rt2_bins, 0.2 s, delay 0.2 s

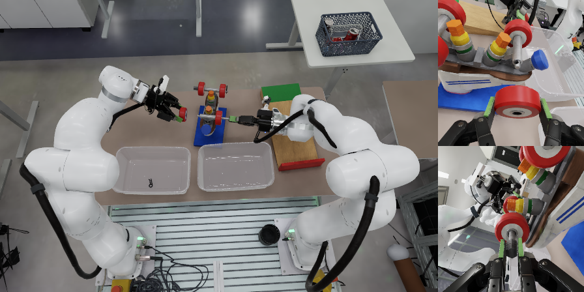R 442 -86 203, 17 99 2, 38 -5 -93, 17. L 477 128 199, -28 -83 -49, -95 16 27, 62. Camera -146 5 1179, 43 -3 -90, -5 -100 1

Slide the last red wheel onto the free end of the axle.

0 129 132 128 128 128 128 254 128 128 128 128 128 128 188
